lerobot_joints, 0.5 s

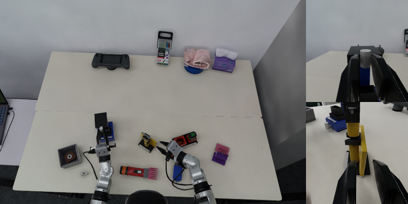R joints -31 -30 19 13 23 9 41, 350 -39 72, 51 82 -26, 85 -52 1, 21. L joints -17 19 -5 4 -11 -14 22, 377 219 152, 95 20 25, 21 -98 -1, 14. Camera 26 -6 1099, 47 1 -88, 4 -100 1
{"right_j1.pos": -31.5, "right_j2.pos": -30.1, "right_j3.pos": 18.8, "right_j4.pos": 13.2, "right_j5.pos": 23.2, "right_j6.pos": 9.0, "right_j7.pos": 40.7, "right_grip.pos": 25, "left_j1.pos": -16.7, "left_j2.pos": 18.6, "left_j3.pos": -4.5, "left_j4.pos": 3.9, "left_j5.pos": -11.3, "left_j6.pos": -13.5, "left_j7.pos": 21.6, "left_grip.pos": 17}

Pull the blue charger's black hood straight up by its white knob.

{"right_j1.pos": -31.5, "right_j2.pos": -30.1, "right_j3.pos": 18.8, "right_j4.pos": 13.2, "right_j5.pos": 23.2, "right_j6.pos": 9.0, "right_j7.pos": 40.7, "right_grip.pos": 26, "left_j1.pos": -17.2, "left_j2.pos": 21.8, "left_j3.pos": -3.5, "left_j4.pos": -9.4, "left_j5.pos": -14.3, "left_j6.pos": -0.3, "left_j7.pos": 23.7, "left_grip.pos": 0}
